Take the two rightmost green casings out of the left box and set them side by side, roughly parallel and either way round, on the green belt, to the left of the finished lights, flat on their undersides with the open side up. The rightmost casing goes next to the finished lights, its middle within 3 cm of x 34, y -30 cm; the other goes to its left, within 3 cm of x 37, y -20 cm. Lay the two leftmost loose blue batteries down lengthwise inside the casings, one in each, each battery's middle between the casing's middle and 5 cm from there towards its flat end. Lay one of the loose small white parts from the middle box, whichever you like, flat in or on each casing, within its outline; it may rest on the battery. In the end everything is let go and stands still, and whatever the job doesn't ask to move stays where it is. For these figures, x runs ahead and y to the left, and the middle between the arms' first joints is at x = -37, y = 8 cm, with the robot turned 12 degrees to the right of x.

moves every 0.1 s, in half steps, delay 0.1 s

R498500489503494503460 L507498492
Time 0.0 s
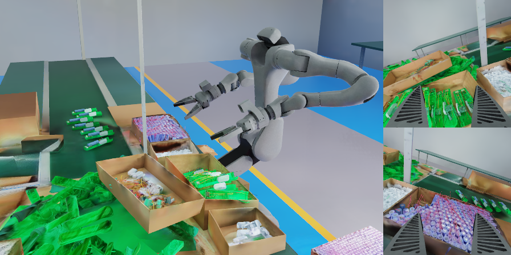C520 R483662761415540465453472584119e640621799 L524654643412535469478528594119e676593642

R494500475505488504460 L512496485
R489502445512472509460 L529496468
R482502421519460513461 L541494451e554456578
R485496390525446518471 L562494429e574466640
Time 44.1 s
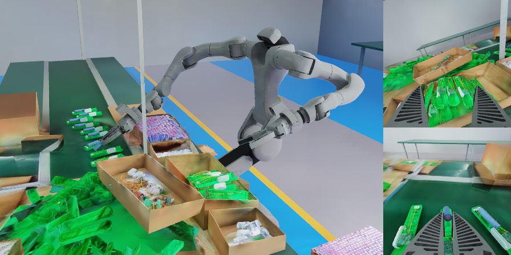C520 R387690718424555467460500592018e499606809 L551647611411535470479528594119e688602696

R503526497
R503522497
R501514496
R501510496
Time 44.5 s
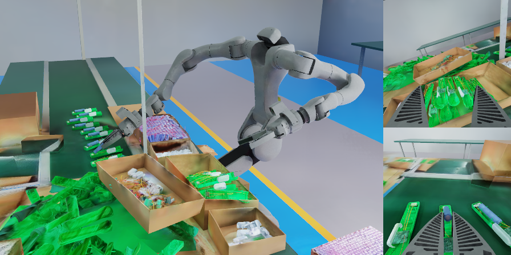C520 R387694718423555468462499592018e499608807 L551647611411535470479528594119e688602696

R501504496
R503502497
R503500497498500499514
R501500496498500499506
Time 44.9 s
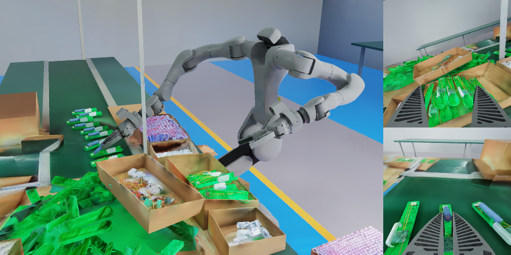C520 R387694718423555468462500592022e499609807 L551647611411535470479528594119e688602696

hold
hold
hold
hold
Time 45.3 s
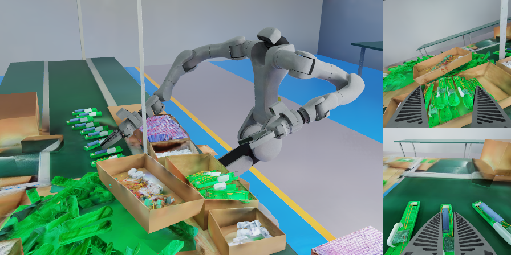C520 R387694718423555468462500592024e499608807 L551647611411535470479528594119e688602696

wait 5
R500490500
R500480500
R502454501
R501432503503498499500
R525418507509484493500
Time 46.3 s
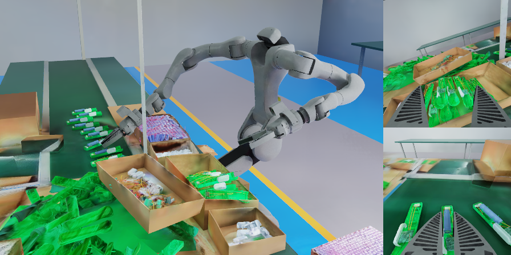C520 R389688717424557467460501592024e499604810 L551647611411535470479528594119e688602696

R547414511517474489500
R583426518527456480500e509422557
R611438517531442473500e508424541
R623456526536438471495
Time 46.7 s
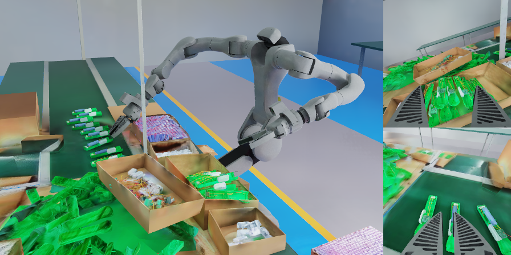C520 R404677717442570458438496579024e499592817 L551647611411535470479528594119e688602696

R622462522538438471495
R623472513538438473494
R623478507536438473494e474450443
R626484504536438473500e473456428
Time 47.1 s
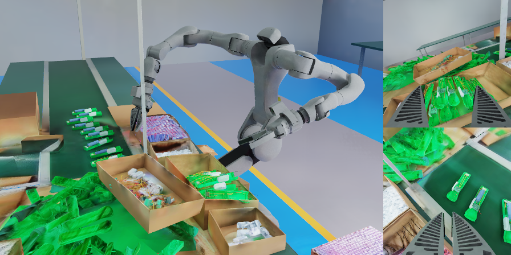C520 R435672720485592463406499535014e496577812 L551647611411535470479528594119e688602696

R631492504536438471500
R629494503536438473500
R627490498535438475500
R614502497529446479500
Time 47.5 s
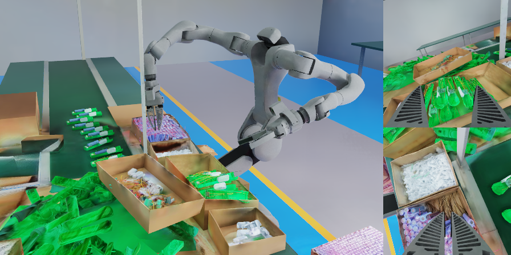C520 R465672722519597488402518493013e492570796 L551647611411535470479528594119e688602696

R600514501523454483500e495496426
R576522507517466487500e497506450
R566530507512476490500
R541524509508486495500
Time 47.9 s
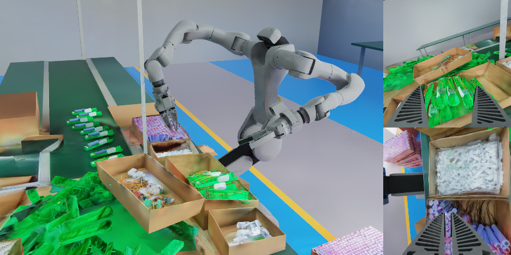C520 R482676722530595506409530472013e491568784 L551647611411535470479528594119e688602696

R524518509506492496500
R507510509504496500500
R500506506e502490494
R496504505e501490496
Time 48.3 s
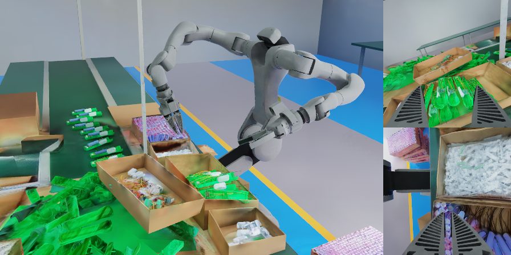C520 R486678723532594510411534470013e491569782 L551647611411535470479528594119e688602696

R492498499
R491498501
R491498501
R493498502
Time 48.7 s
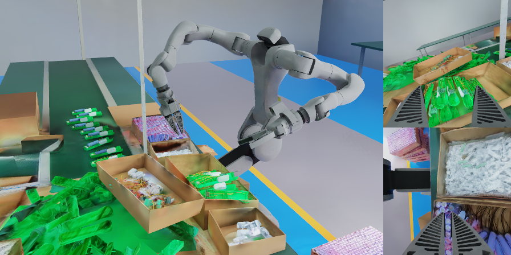C520 R486678723532594510411533469013e491568781 L551647611411535470479528594119e688602696

R495500502
hold
hold
hold
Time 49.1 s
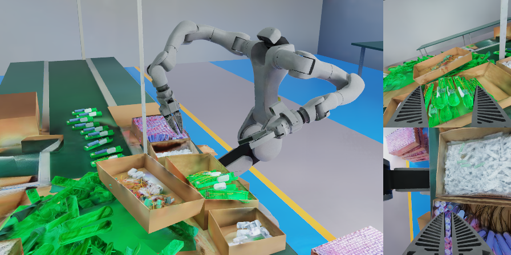C520 R485678723531595510411533470013e491568781 L551647611411535470479528594119e688602696

hold
R503502497
R507504494
R515510488501500496500
R524516481
R525518486e501502479
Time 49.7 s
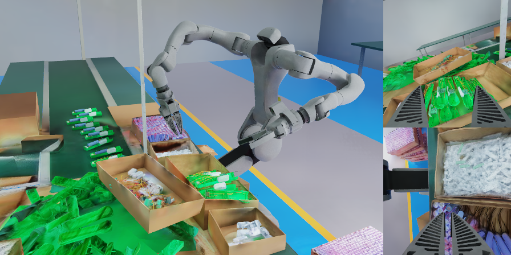C520 R486679721531594511411533469013e491568780 L551647611411535470479528594119e688602696

R519516490e502496484
R507510494
R504508495
R504512500
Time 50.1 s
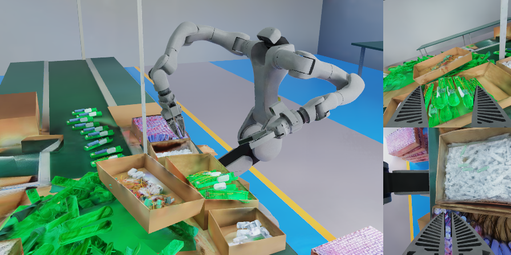C520 R487682720531594511411533470013e491569777 L551647611411535470479528594119e688602696

R506514500
R506514500
R507512498
R506510500e502494490
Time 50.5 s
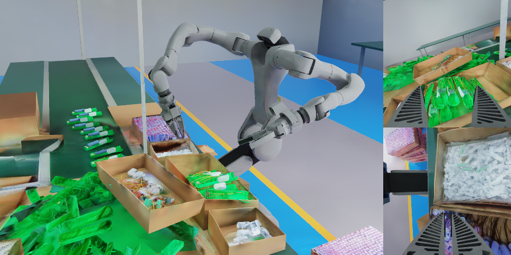C520 R487683720531594511411533470013e491569777 L551647611411535470479528594119e688602696

R506508500e502490490
R504504500
R504504500
R502504501
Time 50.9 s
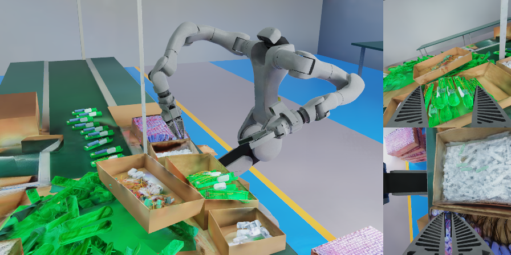C520 R487684720532594510411533470012e491568776 L551647611411535470479528594119e688602696

R500504500
R498504499
R498504499
R500504500
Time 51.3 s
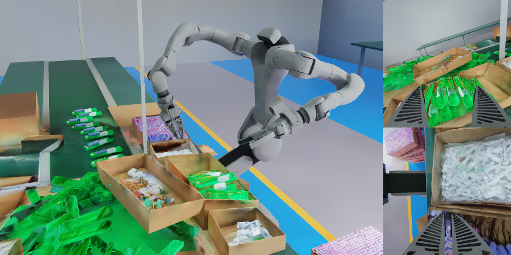C520 R486684719531594510411533470012e492568775 L551647611411535470479528594119e688602696

R500504500e502494488
R502504501e503492486
R501502498
R503504499
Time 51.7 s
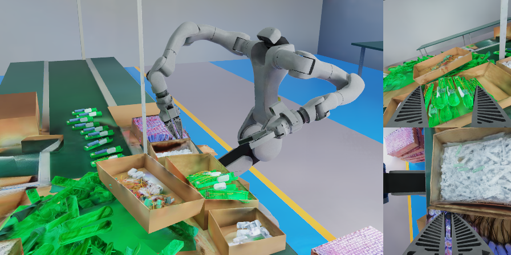C520 R485684719532594511411534470012e492567774 L551647611411535470479528594119e688602696

R504504501
R504502501
R504502501
R504504501
R504504501
R504502501
R506502502
R506502502
R506504502
R506504502
R506502502
R504502501
R504502501
R504502501
R506502502
R506502502499500502500
R504502501497500508500
R504502501497500509500
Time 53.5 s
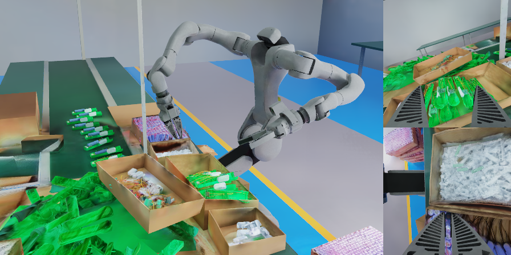C520 R485684719530595510410532469012e492566775 L551647611411535470479528594119e688602696

R504502501495500513500
R504502501494500517500
R507502505495500519500
R509502505494500523500
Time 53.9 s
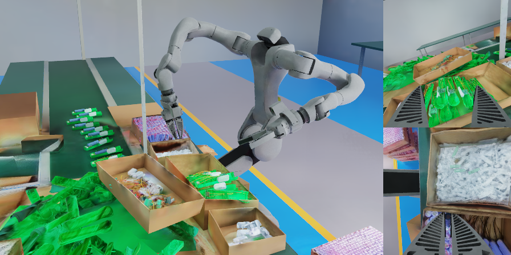C520 R484685718516599505407517468012e492562780 L551647611411535470479528594119e688602696

R511502506491500524500
R508502507491500524500
R504502506494500523500
R504504506494500521500
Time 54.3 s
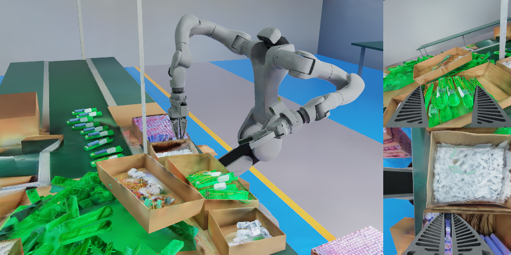C520 R485685718498600499405498467012e492560786 L551647611411535470479528594119e688602696

R504504506494500517500
R508506507496500511500
R508506507
R511506506
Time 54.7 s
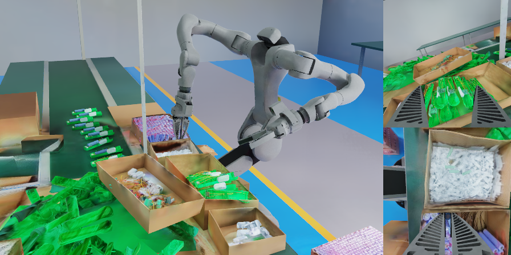C520 R484684718488599495406487468012e492560789 L551647611411535470479528594119e688602696

R509506505
R509506505
R509506505
R509506505
R509506505
R509506505
R509506505
R509506505
R509506505
R509506505
R509506505
R511504506
R511502506
R511500506
R511496506502500494500
R512494507506500485505e503484491
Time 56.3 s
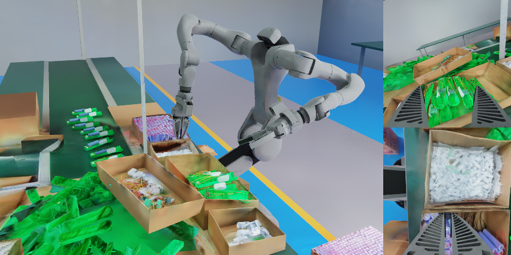C520 R486684719490599495406489467012e493560789 L551647611411535470479528594119e688602696

R503490503508500479505e504484484
R506486502510500472500
R508488501512502466500
R503490497513500464500
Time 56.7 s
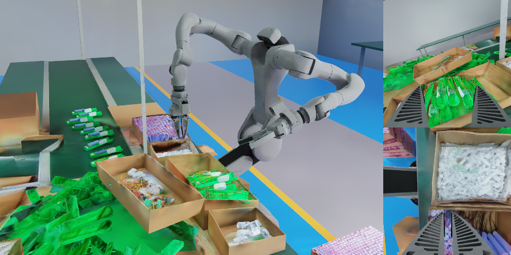C520 R487682720510600503406510468016e493559785 L551647611411535470479528594119e688602696

R508498496515500461500
R508502496511500466500
R506506496509500471500
R507506498506500483500
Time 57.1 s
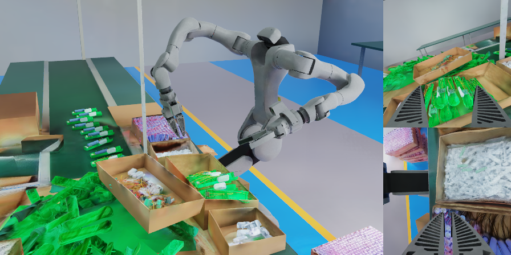C520 R488680720534594511411535470016e492563777 L551647611411535470479528594119e688602696

R505508498
R506504500
R504504501
R504502501
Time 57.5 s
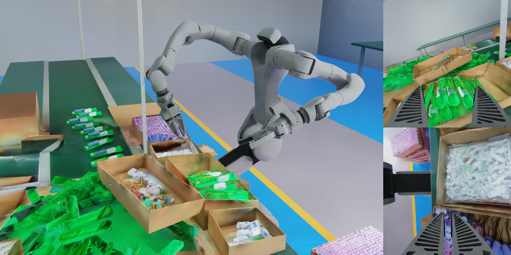C520 R488681720535593512412537470016e492566774 L551647611411535470479528594119e688602696

R504502501
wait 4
R502502501
hold
R500504500
R500508500
R500510500
R500512500e502494494
